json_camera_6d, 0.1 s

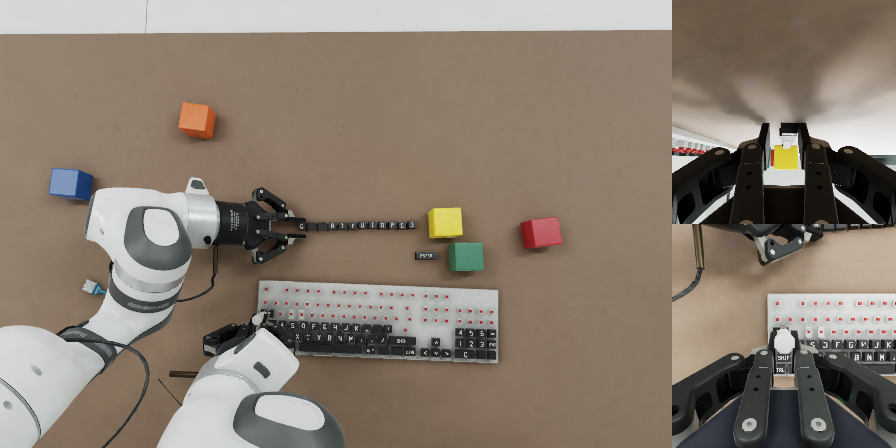R -121 156 728, 3 -24 97, 100 4 -2, 15. L -70 8 857, 82 6 57, -1 -99 13, 27. Camera 867, 0 -11 -99
{"right": {"position": [-0.121, 0.156, 0.728], "rotation": [0.034, -0.969, -0.246, 0.999, 0.040, -0.019], "gripper": 0.015}, "left": {"position": [-0.070, 0.008, 0.857], "rotation": [-0.570, 0.110, 0.814, -0.013, -0.992, 0.125], "gripper": 0.027}}

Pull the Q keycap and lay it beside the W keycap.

{"right": {"position": [-0.122, 0.156, 0.733], "rotation": [0.035, -0.969, -0.244, 0.999, 0.040, -0.014], "gripper": 0.000}, "left": {"position": [-0.080, 0.008, 0.833], "rotation": [-0.570, 0.109, 0.814, -0.014, -0.992, 0.123], "gripper": 0.028}}
